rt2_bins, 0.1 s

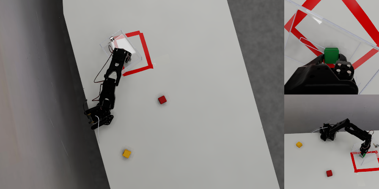R 174 199 26, 5 6 -100, 64 -77 -2, 30. Camera 137 -77 1324, 3 7 -100, 92 -40 0

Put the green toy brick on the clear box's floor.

0 128 128 128 128 128 128 195
